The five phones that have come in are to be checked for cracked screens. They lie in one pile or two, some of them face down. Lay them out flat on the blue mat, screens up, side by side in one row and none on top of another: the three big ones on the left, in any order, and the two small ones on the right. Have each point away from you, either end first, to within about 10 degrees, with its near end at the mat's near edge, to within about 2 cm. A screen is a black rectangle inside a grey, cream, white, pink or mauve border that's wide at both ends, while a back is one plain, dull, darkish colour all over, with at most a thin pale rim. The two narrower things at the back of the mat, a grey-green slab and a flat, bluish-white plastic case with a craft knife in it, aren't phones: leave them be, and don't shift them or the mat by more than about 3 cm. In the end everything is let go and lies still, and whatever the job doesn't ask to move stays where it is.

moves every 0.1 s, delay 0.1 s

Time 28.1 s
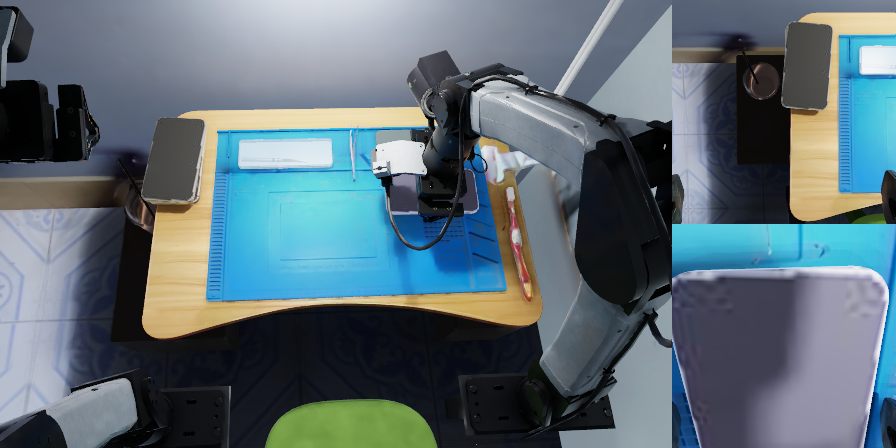C567 R544679335496600501498499600098 L431611319501590545600496506098

hold
R500500500500500500460 L509503500499501495500
R500500500500500500460 L517507501498503490500
R500485500499500500460 L524510501497504485500
R499471500499500500460 L529513501496504482500
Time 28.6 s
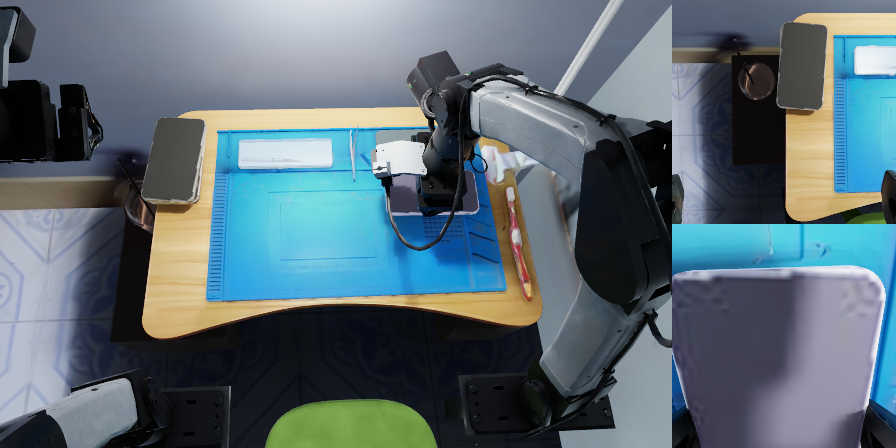C567 R544679335496600501498499600078 L432612319504590544600493505098

R495461499495505505460 L533513500495504480500
R490457500493510510460 L534512499496505479500
R487463496489514514490 L535510499496505479500
R487471492485516516490 L534510499496504479500
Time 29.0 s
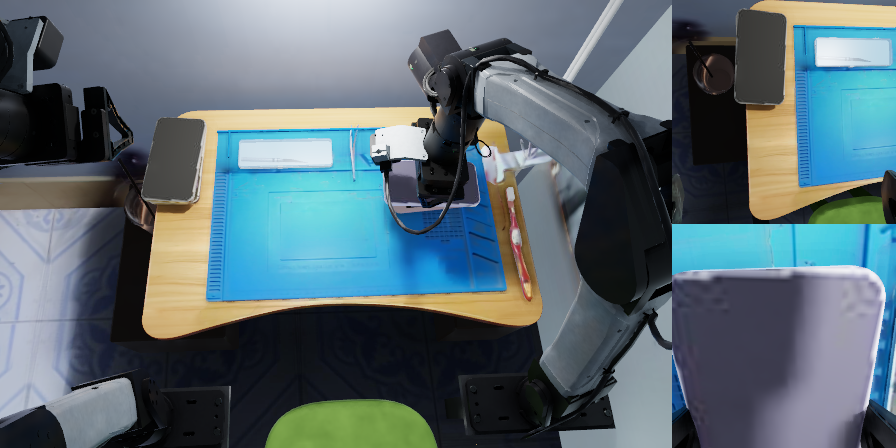C567 R542670335492600497501504600078 L440616319520589540597477502098

R488479490482517516490 L535509501496504479500
R486483489482518517490 L534508501496504479500
R484482490482518517490 L534508503497505479500
R482479491483518518490 L534507503497505478500
